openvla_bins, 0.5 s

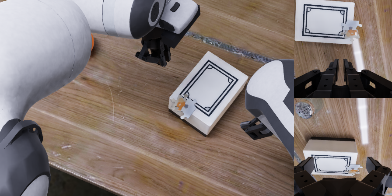R 226 24 937, -32 14 94, -59 75 -32, 85. L 34 -89 979, 17 51 84, -57 75 -34, 10. Camera 1046, 0 -42 -91

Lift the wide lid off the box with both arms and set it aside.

121 120 160 131 121 138 255 143 122 158 126 134 131 29
